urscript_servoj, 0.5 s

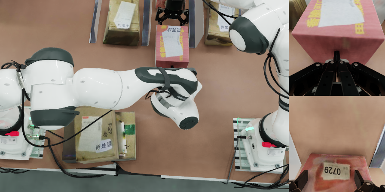R joints 43 44 -12 -83 26 104 22, 467 -118 67, -45 6 -89, -2 -100 -5, 89. L joints -92 49 11 -88 57 117 -127, 262 -128 75, 82 13 -56, 11 -99 -6, 1. Camera -231 -14 1160, 31 0 -95, 4 -100 1
servoj([0.7545, 0.7704, -0.2100, -1.4542, 0.4452, 1.8147, 0.3756]) # right
rq_move(1) # right
servoj([-1.6114, 0.8627, 0.1917, -1.5285, 0.9909, 2.0339, -2.2132]) # left
rq_move(253) # left

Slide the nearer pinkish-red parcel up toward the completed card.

servoj([0.7072, 0.8181, -0.2180, -1.2442, 0.4258, 1.6512, 0.4019]) # right
rq_move(0) # right
servoj([-1.5853, 0.8085, 0.1586, -1.5795, 0.9703, 2.0788, -2.1928]) # left
rq_move(139) # left
